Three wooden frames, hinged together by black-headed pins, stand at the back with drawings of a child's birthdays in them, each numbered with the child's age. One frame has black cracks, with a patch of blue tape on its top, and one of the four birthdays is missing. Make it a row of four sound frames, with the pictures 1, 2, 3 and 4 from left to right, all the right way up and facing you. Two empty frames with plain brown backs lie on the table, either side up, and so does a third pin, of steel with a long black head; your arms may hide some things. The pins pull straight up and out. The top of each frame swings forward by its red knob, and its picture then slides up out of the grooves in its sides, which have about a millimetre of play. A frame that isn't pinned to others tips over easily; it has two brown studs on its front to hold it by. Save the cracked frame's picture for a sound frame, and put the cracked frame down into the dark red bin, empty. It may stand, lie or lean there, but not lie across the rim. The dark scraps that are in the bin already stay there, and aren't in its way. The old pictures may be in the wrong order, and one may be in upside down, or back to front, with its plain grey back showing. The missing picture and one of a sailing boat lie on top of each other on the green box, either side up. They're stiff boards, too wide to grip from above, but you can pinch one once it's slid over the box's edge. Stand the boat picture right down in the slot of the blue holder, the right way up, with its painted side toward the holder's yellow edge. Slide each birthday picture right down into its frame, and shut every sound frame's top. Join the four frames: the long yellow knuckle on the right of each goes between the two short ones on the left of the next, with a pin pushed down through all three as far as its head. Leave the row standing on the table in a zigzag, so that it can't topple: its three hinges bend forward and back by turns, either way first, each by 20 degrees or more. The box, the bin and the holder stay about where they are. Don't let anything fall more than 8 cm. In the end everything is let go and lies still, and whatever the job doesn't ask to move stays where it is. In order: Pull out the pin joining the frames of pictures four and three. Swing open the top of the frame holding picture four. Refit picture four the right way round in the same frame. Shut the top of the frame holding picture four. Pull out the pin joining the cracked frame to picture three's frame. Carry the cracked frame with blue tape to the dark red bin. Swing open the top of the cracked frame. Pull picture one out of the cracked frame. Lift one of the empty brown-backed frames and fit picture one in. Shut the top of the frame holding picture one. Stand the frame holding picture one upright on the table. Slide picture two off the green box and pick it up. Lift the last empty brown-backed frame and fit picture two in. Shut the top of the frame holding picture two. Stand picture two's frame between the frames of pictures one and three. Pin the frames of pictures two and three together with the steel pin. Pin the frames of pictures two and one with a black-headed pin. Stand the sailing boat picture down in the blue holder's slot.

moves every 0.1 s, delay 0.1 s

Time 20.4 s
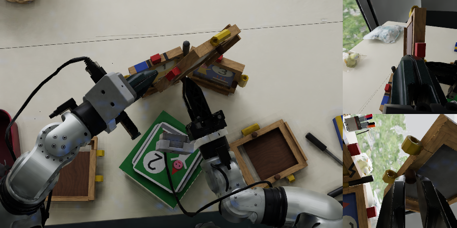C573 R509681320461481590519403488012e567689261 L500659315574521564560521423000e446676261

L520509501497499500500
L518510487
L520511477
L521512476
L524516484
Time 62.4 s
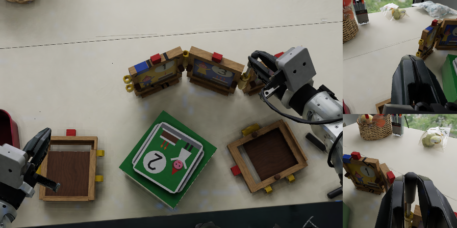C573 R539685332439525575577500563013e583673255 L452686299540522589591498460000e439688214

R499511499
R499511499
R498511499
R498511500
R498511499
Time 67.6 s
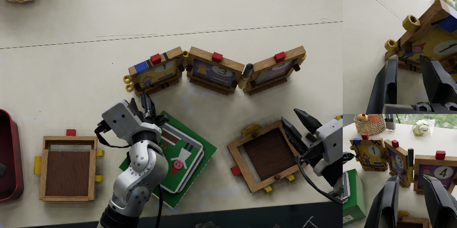C573 R553684306447520582584501554025e591661226 L488715322488544589579450536025e476707243

hold
R502502500
R503502500
R502502500
R502502500
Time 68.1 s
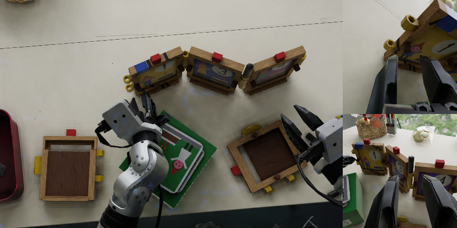C573 R553683306447519582584500554025e591661226 L488715322488544589579450535025e476707243

R501502500
R501502499
hold
hold
hold
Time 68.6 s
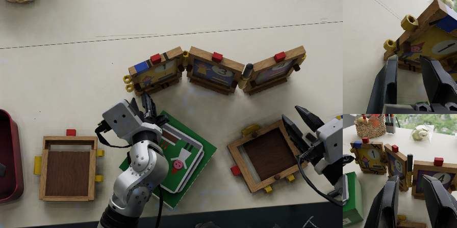C573 R553684306447520583584500554025e591661225 L488715322488544589579450536025e476706244

hold
L499503505
L499505509
L499507511
L497507509500498499500
L497507508
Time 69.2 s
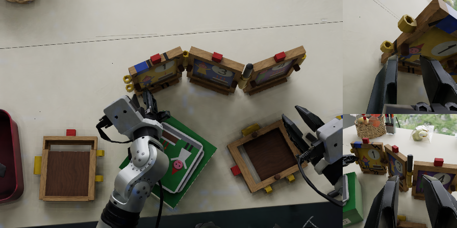C573 R553684306447520583584500554025e591661225 L489716325489544589579450535025e476706245

L497504506
L496503506
L497503507
L497504507
L497503505
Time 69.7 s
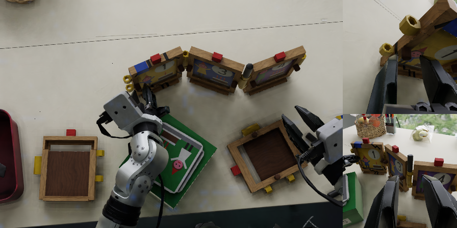C573 R553684306447520583584500554025e591661225 L488718328488544589578449535025e477705247

L497501502
L497500501500500500475
L498500501500500500475
L498500501500500500488
L498499501500500500490
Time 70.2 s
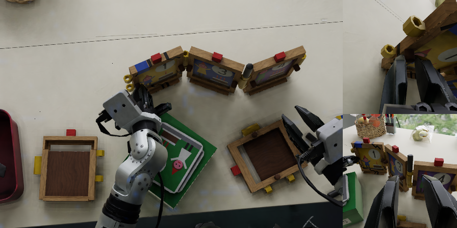C573 R553684306447520583584500554025e591661225 L488718328488544589578449536011e477705247

L499499501500500500490
L500500500500500500490
L499499500
L500500500
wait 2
R474495506505491498491 L497500497
R448490512509481495491 L494500494
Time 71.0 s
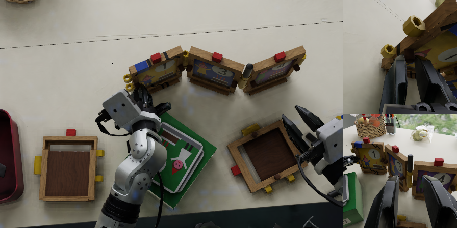C573 R552683307446519582584499555023e591662227 L488718328488544589578449536011e477705247

R430491514511475492486 L493500491
R431503511507476492491 L494500490
R431515509504476490488 L494500490
R431514511505475487492 L494500490
R432508513508475486500 L497500493
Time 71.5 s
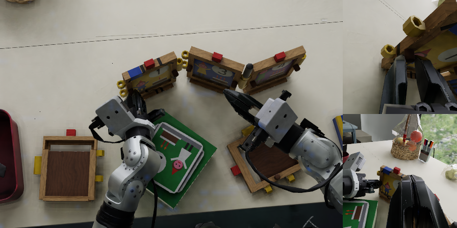C573 R518674311417506556553477581000e586671248 L484718324488544589578449536011e475706244

R432503515509475486500 L499500496
R458506511505485490500 L501501498
R484508506502495493500 L501502498
R501506502500500496500 L497494494
L493487489
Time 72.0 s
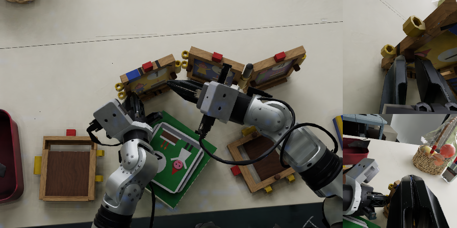C573 R501675314408512538532465588000e575676263 L484718323488544589578449536011e474707243

R499498500 L490480486
R499497501 L489478486
R499497501 L493486490
L497494495
L498501498
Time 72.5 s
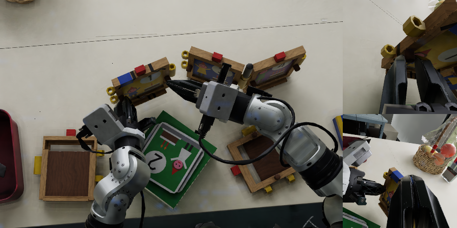C573 R501675314408512538532465588000e575676264 L481710319488544589578449535011e471707241

L498502499
L499501499
L499502499
L499501500504507505490
L499500502508515510490
L501495503512521514490
L504490503512523514490
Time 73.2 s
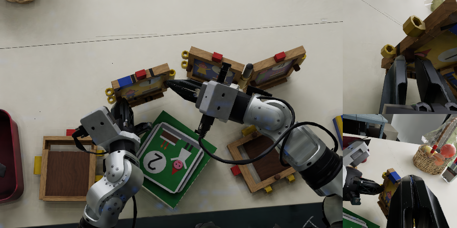C573 R501675314408512538531465588000e575675264 L480711319495539592585454524011e466707239

L504484502512524513490
L503480502512523513490
L502473502512523513490
L500467502512522513490
L499459503513522513490
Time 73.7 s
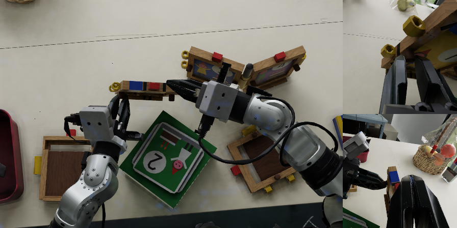C573 R501675314408512538531465588000e575675264 L481702320525525594595476481011e452701238

L499454503513522512490
L498467503509513507490
L496482502504505502490
L496492502
L495493503
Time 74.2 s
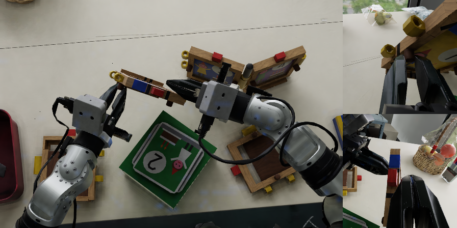C573 R501675314408512538531465588000e575675264 L482692320541520589591489460011e444694241

L494493504502498499490
L494493504502498499490
L495494503
L497496502
L498498501
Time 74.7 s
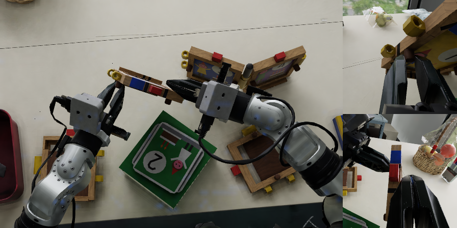C573 R501675314408512538531465588000e575675264 L481691321541519589591489461011e444694241

L498499501
hold
hold
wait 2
R492502501499500500500
R483503502497500500500
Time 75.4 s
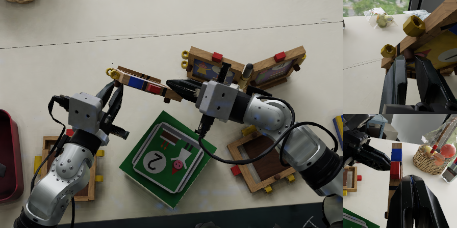C573 R501675314408512538531465588000e575676264 L481691321540518590591489461011e444694241

R482507492
R487510481
R489514475
R487517475
R486521481
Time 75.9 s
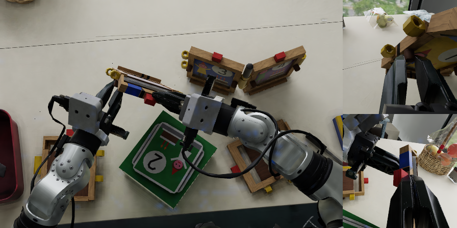C573 R495678308408514538532466589000e574678264 L481691321540518590591489461011e444694241

R486525486
R491518492
R496509496
R501493504500500500514
R504483508500500501510
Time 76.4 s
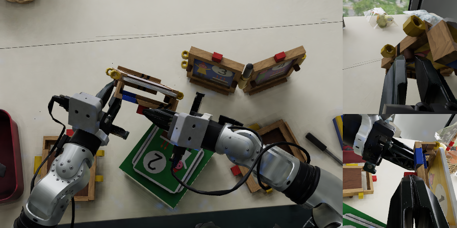C573 R491684304408514538531466589003e572681263 L481691321540518590591489461011e444694241

R504482513499500501513
R503489514499501501506
R501495513
R501496511
R501496509
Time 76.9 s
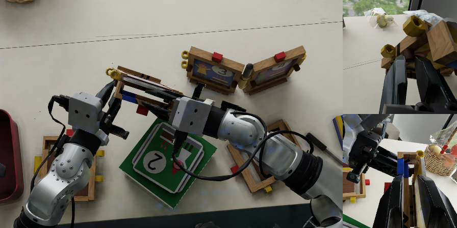C573 R491679309408514538532466589015e571679266 L481691321540518590591489461011e444694241

R500496508
R500496508
R500495508
R500496506
R500497503
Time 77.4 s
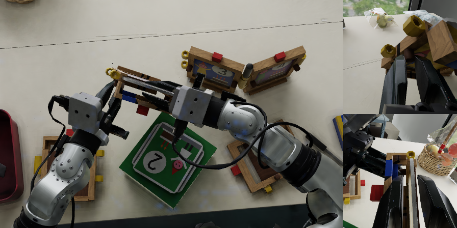C573 R491678313409514538532467589015e570678267 L481691321540518590591489461011e444694241

R500497501
R500497500
R500497500
R500497500
hold
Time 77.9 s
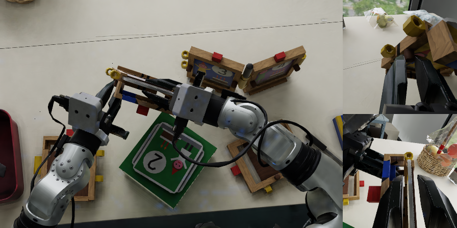C573 R491678313408513538532467589015e569678268 L481691321540518590591489461011e444694241

hold
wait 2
R496503502
R493506504
R493509506
R495510506501500499500
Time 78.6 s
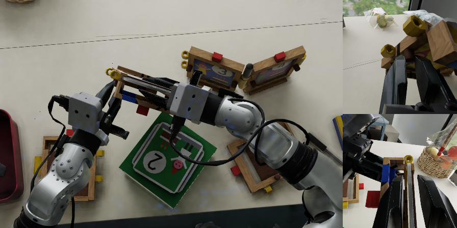C573 R490678314408512538532467589015e568678268 L481691321540518590591489461011e444694241

R495509505
R496506503
R497507503
R497508503
R497509503
